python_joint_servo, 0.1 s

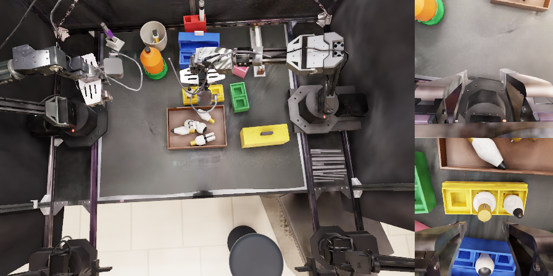R joints -9 21 -7 -4 76 -101, 93 -25 132, 5 0 -100, -5 100 -1, 45. L joints 7 -39 32 2 87 -5, 33 281 254, 3 -15 -99, -99 -15 0, 42. Camera -287 -21 1020, 19 -1 -98, -6 -100 0
right.servo_j([-0.160, 0.370, -0.125, -0.069, 1.329, -1.759])
right.gripper.move(0.045)
left.servo_j([0.118, -0.677, 0.560, 0.033, 1.515, -0.082])
left.gripper.move(0.042)

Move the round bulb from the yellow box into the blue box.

right.servo_j([-0.164, 0.377, -0.114, -0.062, 1.314, -1.756])
right.gripper.move(0.044)
